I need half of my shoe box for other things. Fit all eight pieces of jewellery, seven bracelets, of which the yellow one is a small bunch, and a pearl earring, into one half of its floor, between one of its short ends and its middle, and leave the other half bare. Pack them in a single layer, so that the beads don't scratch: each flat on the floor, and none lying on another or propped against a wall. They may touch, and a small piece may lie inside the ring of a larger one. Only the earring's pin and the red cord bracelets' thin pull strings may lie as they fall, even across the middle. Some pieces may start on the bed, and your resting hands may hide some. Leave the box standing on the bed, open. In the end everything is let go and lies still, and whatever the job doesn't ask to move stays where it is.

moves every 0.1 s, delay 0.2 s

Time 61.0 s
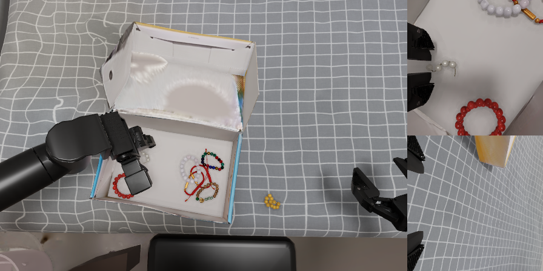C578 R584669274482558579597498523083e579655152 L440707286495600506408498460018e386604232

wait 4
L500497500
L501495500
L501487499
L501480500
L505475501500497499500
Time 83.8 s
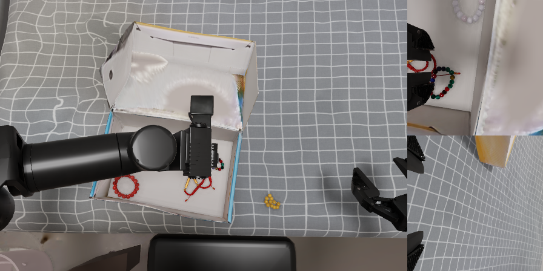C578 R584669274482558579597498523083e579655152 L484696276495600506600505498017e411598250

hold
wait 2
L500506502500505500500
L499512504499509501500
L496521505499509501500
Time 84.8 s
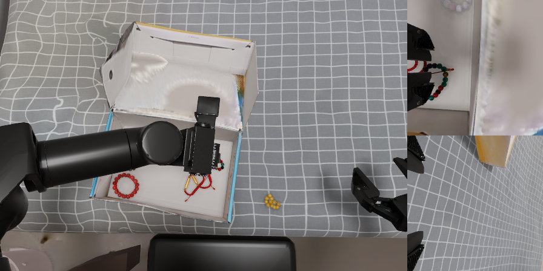C578 R584669274482558579597498523083e579655152 L485704278496600506599505487017e416601251

L498512499
L499507500
L499504500
L499503499500501500483
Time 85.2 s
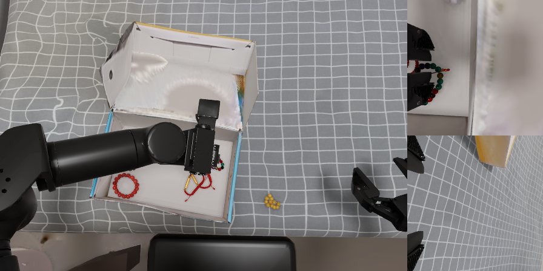C578 R584669274482558579597498523083e579655152 L485710279496600506599505486017e417604251

L499502499500501500483
L499501499500500501488
L499501499500500501491
L500496498500500500491
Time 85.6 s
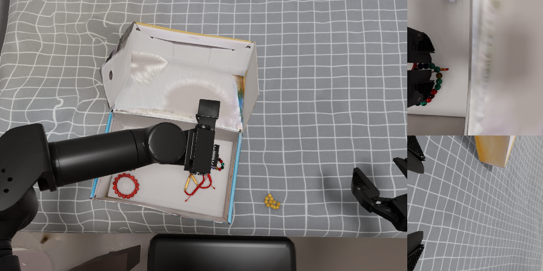C578 R584669274482558579597498523083e579655152 L485710279496600506599505485010e418604251

L500492498500500500491
L500479500
L501468502
L503465502
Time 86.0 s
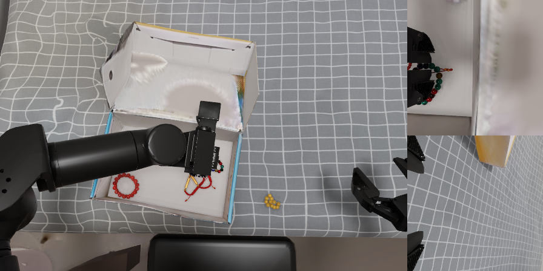C578 R584669274482558579597498523083e579655152 L484709277496600505599505485010e417603251

L502466502
L502474502
L501480503
L500489501
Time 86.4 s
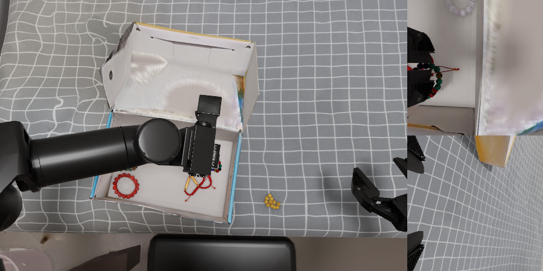C578 R584669274482558579597498523083e579655152 L485697277496600506599505485010e414598251

L500495502
L500498501
L500498501
L500498501
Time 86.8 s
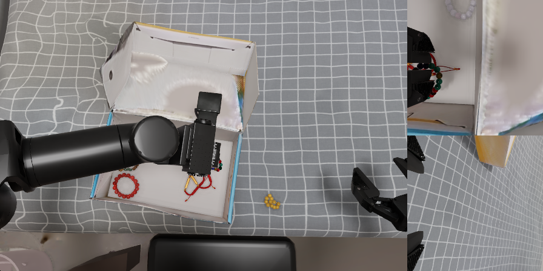C578 R584669274482558579597498523083e579655152 L485693277496600506599505485010e413596251

L500498501
L500498502
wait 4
L495500501500497500491
L490499502500493501491
L479498504501485501491
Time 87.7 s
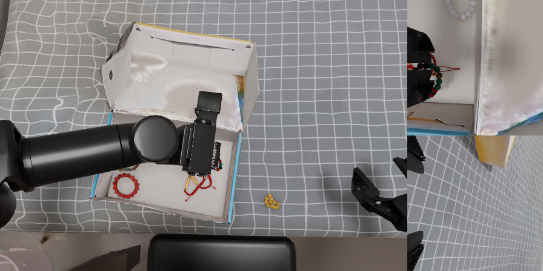C578 R584669274482558579597498523083e579655152 L485693277496600506599505486010e413596251

L471497505501478501491
L458497507502471502491
L453496507503466502491
L450496507503464501491
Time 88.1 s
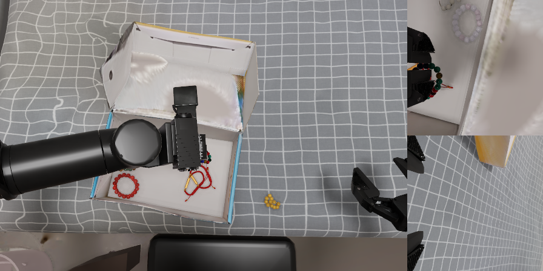C578 R584669274482558579597498523083e579655152 L472691281491599507598507518010e404596246

L451496507504465501491
L450497507505465502491
L451497507505465502491
L457497506505470501491
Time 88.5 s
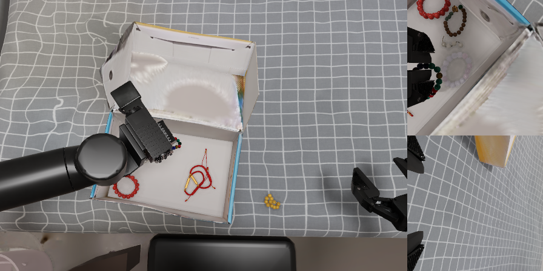C578 R584669274482558579597498523083e579655152 L454689285486599507579507561010e393597239

L464497505504475501491
L475506503503483501491
L484514502502490501491
L490522501500495500491
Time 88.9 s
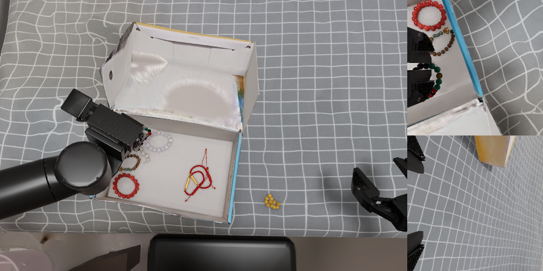C578 R584669274482558579597498523083e579655152 L437688288481598507548503588010e387598234

L492526500
L494526496
L494524493
L495522494
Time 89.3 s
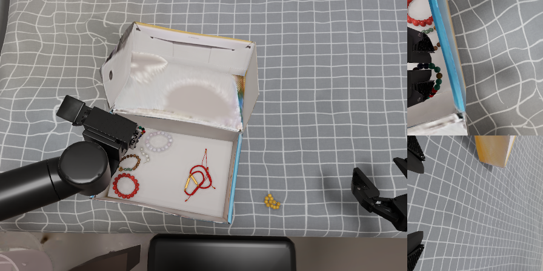C578 R584669274482558579597498523083e579655152 L432695289480598507541501591010e387601233

L495520495e499514495
L496517497e500514495
L497515497
L498510499
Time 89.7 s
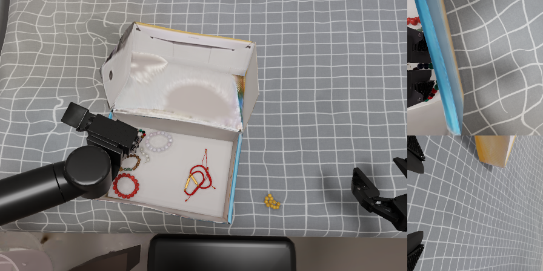C578 R584669274482558579597498523083e579655152 L430704287480598507542502591010e387605232

L500507499
L501504499500501500514
L501502499500501500511
L501502499500501500508
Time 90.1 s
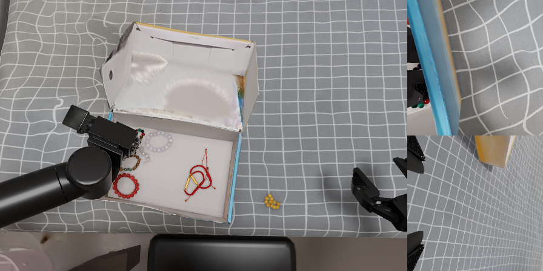C578 R584669274482558579597498523083e579655152 L429706287480598507541502591010e387607231

L501502499
L501502499
L501502499
hold
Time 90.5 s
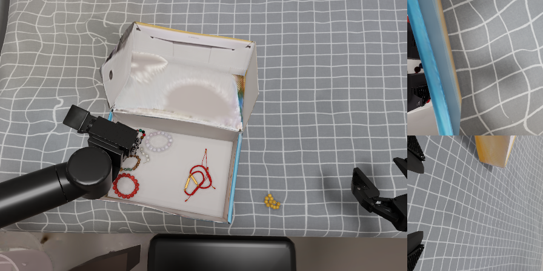C578 R584669274482558579597498523083e579655152 L429706288480598507542502591019e387607231

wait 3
L500497500
L501495499
L503487499
L502480500
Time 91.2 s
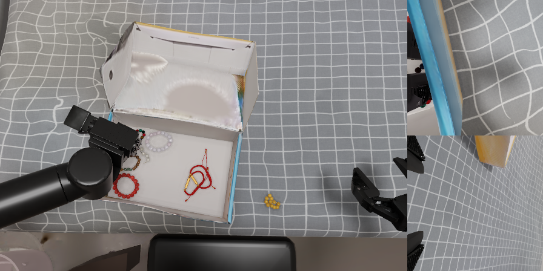C578 R584669274482558579597498523083e579655152 L430706287480598507543502590019e387607231

L509476498500501500500
L516474495500503499500
L530478488499509498500
L540482483499513497500
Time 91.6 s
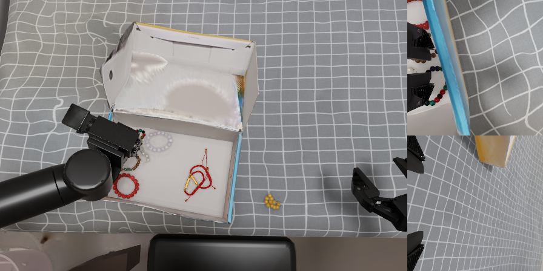C578 R584669274482558579597498523083e579655152 L433699285480598506544504590019e387605232

L553490475498518496500
L560496470497522496500
L562501467496523496500
L560504467497522496500
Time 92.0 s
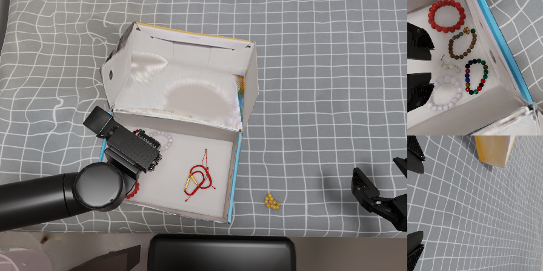C578 R584669274482558579597498523083e579655152 L450694277486599507562503579019e390604235

L552505471498519496500
L545504474498517496500e524500516
L530503483499511498500e518497512
L518500490500507499500
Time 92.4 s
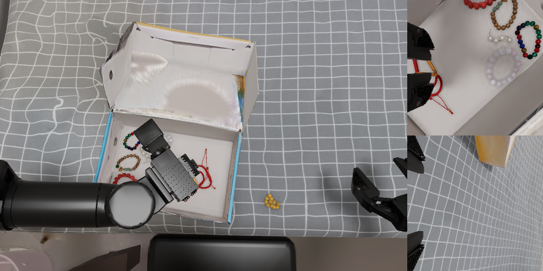C578 R584669274482558579597498523083e579655152 L473695265494600506582501557019e399606241

L507499497
L502499499
hold
hold
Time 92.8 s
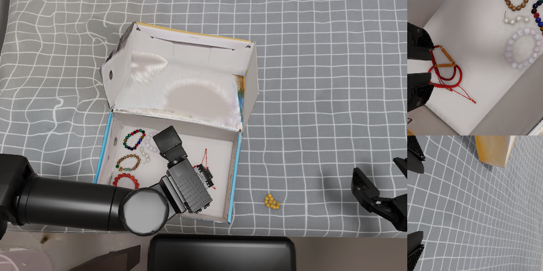C578 R584669274482558579597498523083e579655152 L480696261496600506587500550019e403606244

L499505501500498500500
L498511502500495500500
L496520502500495500500
L497524501500496500500
L497524500499497500500
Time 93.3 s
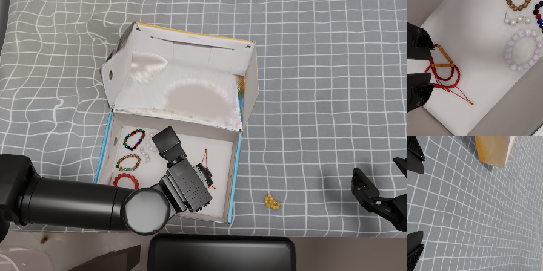C578 R584669274482558579597498523083e579655152 L480699262496600506585500553019e404608244

L498521500
L498515500
L499510499
L500506500
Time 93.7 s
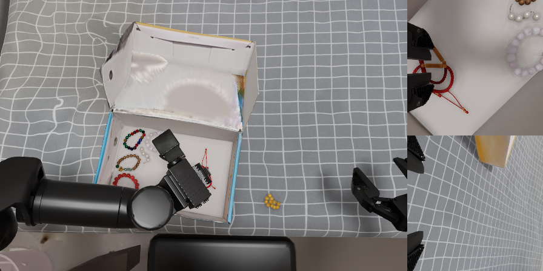C578 R584669274482558579597498523083e579655152 L479708262496600506583500556019e405612243

L500504500
L500502500500500500481
L500501500500500500481
L500501500500500500487
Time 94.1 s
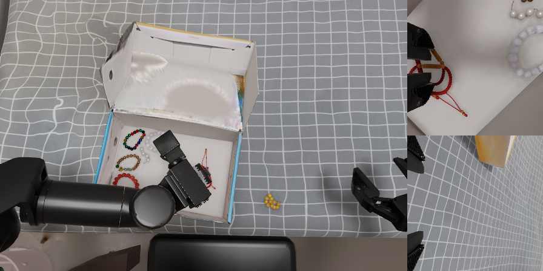C578 R584669274482558579597498523083e579655152 L479710262496600506583500556016e405613243

L500500500500500500495
L500496499500500500495
L500491499500500500495
L500479500
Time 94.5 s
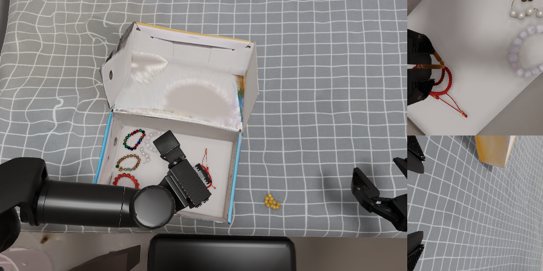C578 R584669274482558579597498523083e579655152 L479710262496600506583500555006e405612243

L500469502
L502465502
L502466501
L501474502
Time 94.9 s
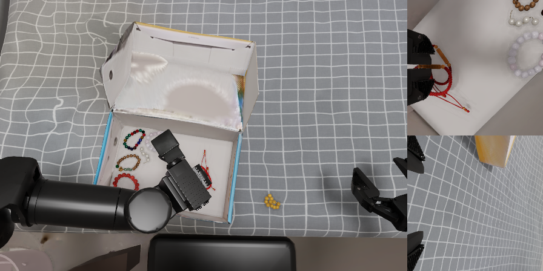C578 R584669274482558579597498523083e579655152 L479702261496600505583501555006e404609244

L501481502
L500490502
L500495502
L499498502
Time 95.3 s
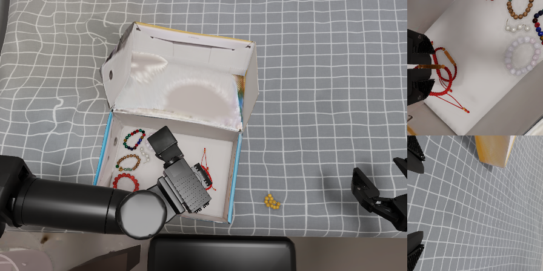C578 R584669274482558579597498523083e579655152 L479693260496600505583500555006e402606244

L499498501
L499498501
L499498502
hold
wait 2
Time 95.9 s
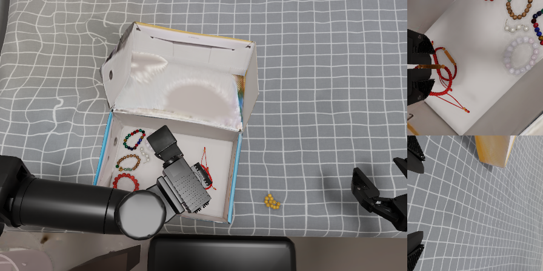C578 R584669274482558579597498523083e579655152 L479692261496600506583500555006e402605244

hold
L492500503500504501495
L485500505500508501495
L465499513500518501495
L449498519499528502495
L439497525499529503495
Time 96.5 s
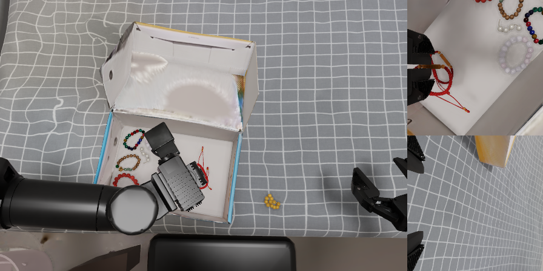C578 R584669274482558579597498523083e579655152 L475692262497600506589500546006e398602241

L440497525500530502495
L455504519500521502495
L470511512500512502495
L487521504499506501495
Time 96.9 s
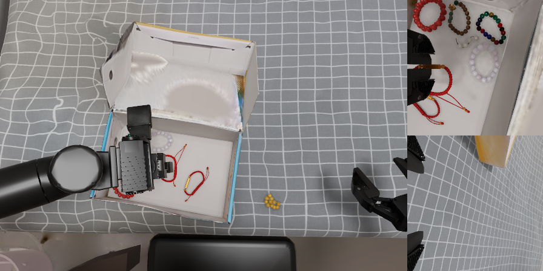C578 R584669274482558579597498523083e579655152 L454691271497600506600503506006e386594233

L494528502
L499531498
L499530498
L498523498
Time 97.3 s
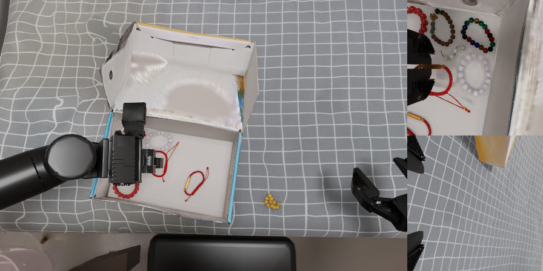C578 R584669274482558579597498523083e579655152 L448699274496600507600504499006e386595233

L498518498
L499512498
L500508498
L500505498500501500514
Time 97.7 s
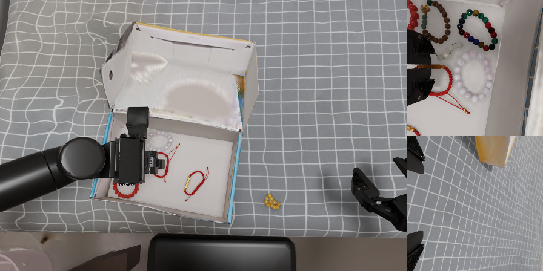C578 R584669274482558579597498523083e579655152 L448707274496600506600504499006e388598235

L500503499500501500510
L500503498499500500508
L500502497
L501502497
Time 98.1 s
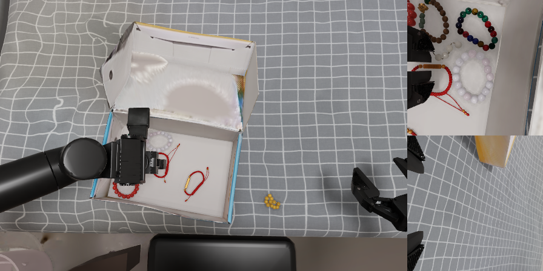C578 R584669274482558579597498523083e579655152 L448708274496600506600504499014e388599235

L501502497
L501502498
hold
hold
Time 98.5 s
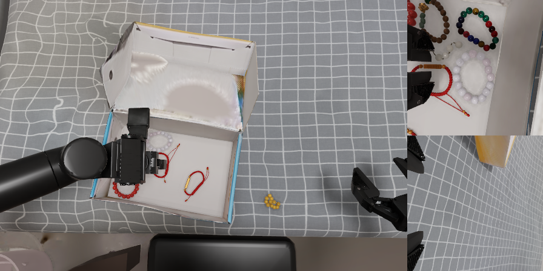C578 R584669274482558579597498523083e579655152 L448708274496600506600504498015e389599235

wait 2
L500498499
L500495499
L500487499
L500480501
L508475500501502500500
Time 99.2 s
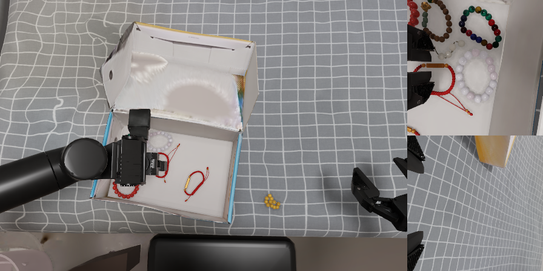C578 R584669274482558579597498523083e579655152 L448708272496600505600504498015e388598235

L514473497501505500500
L531477490501511500500
L544482486501516500500
L551489482500518500500
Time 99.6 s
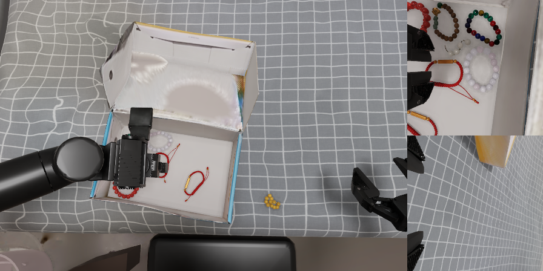C578 R584669274482558579597498523083e579655152 L452699270495600505600505493015e389595236

L549494483500518501500
L536497487500513501500
L523500491500508500500
L509500497500504500500
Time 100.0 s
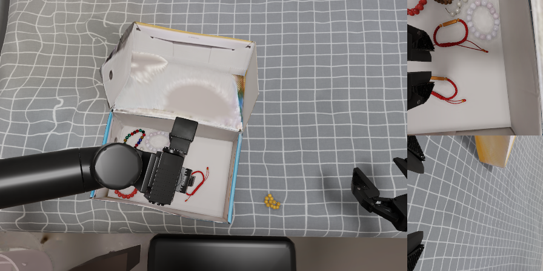C578 R584669274482558579597498523083e579655152 L470695264496600506595506470015e399594244

L503499500
L501499502
L501499502
L501499502
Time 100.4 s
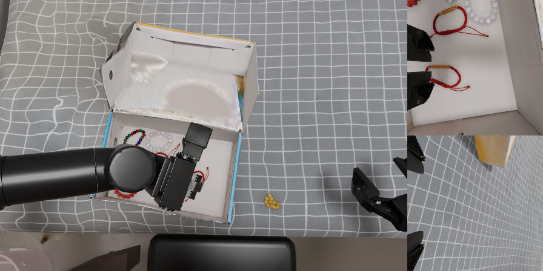C578 R584669274482558579597498523083e579655152 L474695262496600506593506465015e403595246

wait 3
L500507501500498500500
L499514501500497500500
L498523499500497500500
L498528498500497500500
L498527498
L498524498
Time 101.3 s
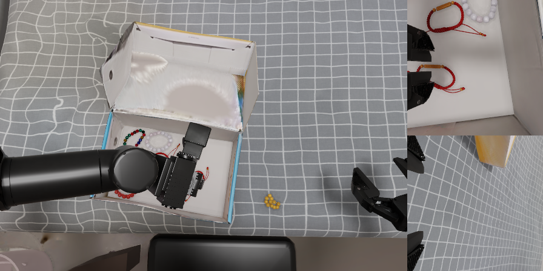C578 R584669274482558579597498523083e579655152 L474701263497600507595505468015e403598246

L498518499
L498513498
L499508499
L499505499
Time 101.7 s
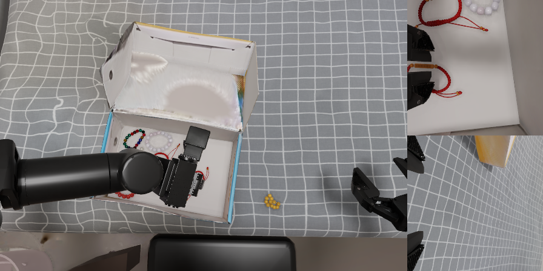C578 R584669274482558579597498523083e579655152 L474709263496600507595505469015e405602246

L499503499499499500485
L499502498499499500485
L499501498500500500490
L499501498500500500495
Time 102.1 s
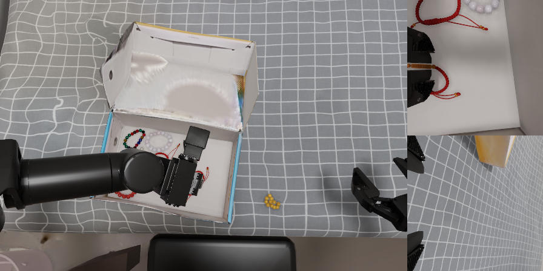C578 R584669274482558579597498523083e579655152 L474711264496600506595505470008e405603246

L499497498499500501495
L499492498499500501495
L500479499
L502469499
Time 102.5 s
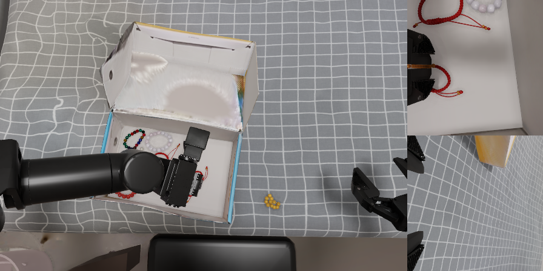C578 R584669274482558579597498523083e579655152 L474710263496600505595506470006e405602246

L502466501
L502467501
L502474501
L501481502
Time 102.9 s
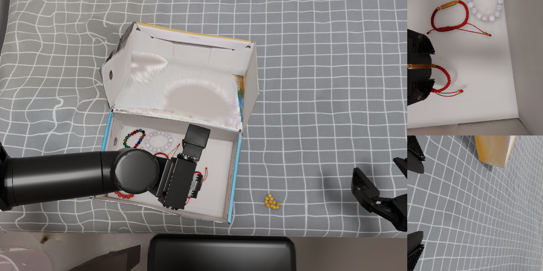C578 R584669274482558579597498523083e579655152 L474698261495600505595506470006e403597246

L500491501
L500496501
hold
hold
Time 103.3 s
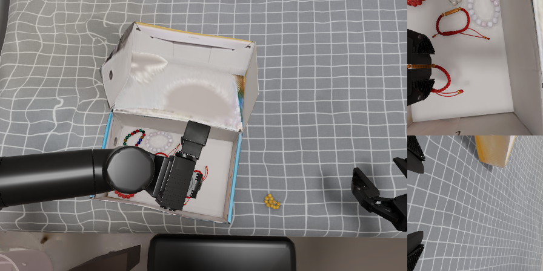C578 R584669274482558579597498523083e579655152 L475694262496600505595506469006e402594245

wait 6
L493499500500504500495
L486499499499509501495
L469499498497520502495
L455499498496530503495
L447498500496532503495
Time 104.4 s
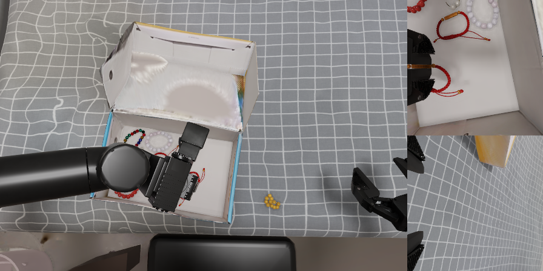C578 R584669274482558579597498523083e579655152 L471693261496600504591505458006e400592244

L448497499496532503495
L461503500498522503495
L476509501499513502495
L490521498499506500495
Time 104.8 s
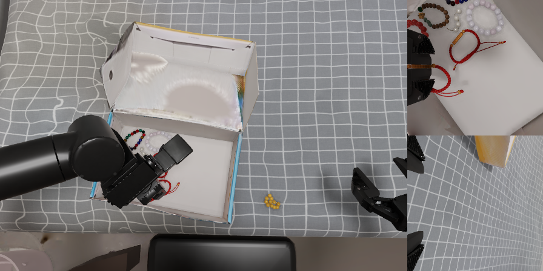C578 R584669274482558579597498523083e579655152 L449693260493600501561505421006e395589241

L495529498
L498530497
L497528497
L498523497
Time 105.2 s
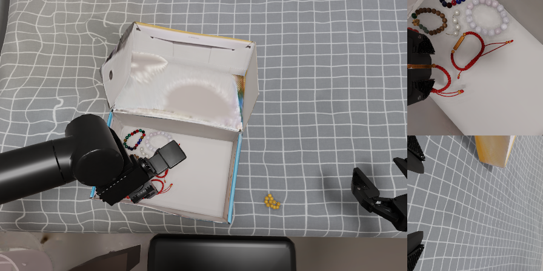C578 R584669274482558579597498523083e579655152 L446700260493600501557505418006e394593240

L498518497
L499512498
L500508498
L500504499499500500514
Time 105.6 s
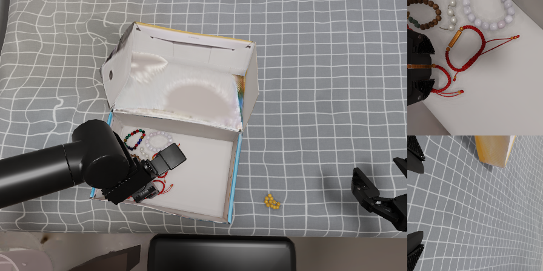C578 R584669274482558579597498523083e579655152 L446709260493600501557505418006e394597240

L500503499499500500511
L499502499500501501508
L500502498
L500502498
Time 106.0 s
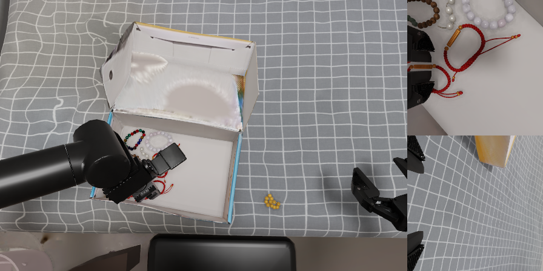C578 R584669274482558579597498523083e579655152 L446709261493600501557505418015e395597240

L500502497
L499501498
hold
hold
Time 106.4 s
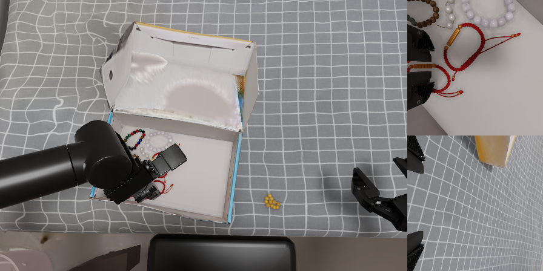C578 R584669274482558579597498523083e579655152 L446710260493600501557505418015e395597241

hold
L501496500
L501492500
L502480501
L502470502
L509460503500502498500
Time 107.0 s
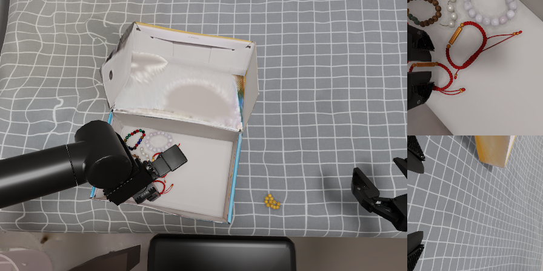C578 R584669274482558579597498523083e579655152 L446708259492600500556504417015e395596241

L516455503500504498500
L532453501500511497519
L545453499500517496519
L559459496500522494514
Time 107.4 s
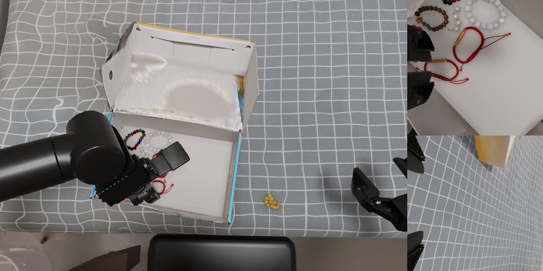C578 R584669274482558579597498523083e579655152 L450692258494600498552502415017e396588242

L566466495500525493506
L569478493500527493500e547483519
L569487493500526492500e549486516
L567494494501526493500
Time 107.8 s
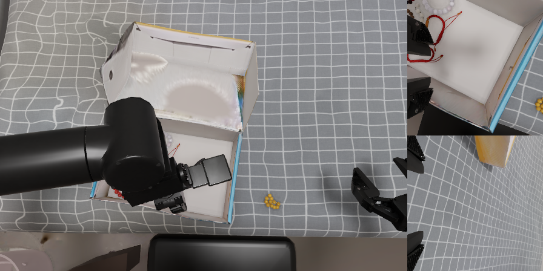C578 R584669274482558579597498523083e579655152 L474678255502600497522497403033e410581249

L568499493502526493500
L569507490502527492500
L570513489501527491500e545505505
L563527488501523493500e544512503
